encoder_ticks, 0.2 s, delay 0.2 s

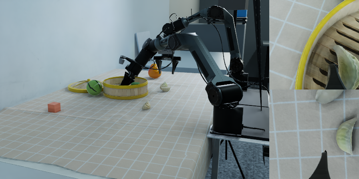R joints 1 106 -76 16 66 -96, 349 -243 82, -2 25 -97, 100 1 -2, 64. L joints -43 140 -122 36 64 -78, 484 16 53, 53 23 -81, 37 -93 -2, 40. Camera -70 1241 368, 36 -90 -24, -93 -37 -1
2058,3254,1181,2234,2799,954,64,1558,3645,660,2461,2777,1162,40

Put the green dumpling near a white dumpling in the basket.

2058,3254,1181,2234,2799,954,65,1558,3561,706,2465,2757,1208,43
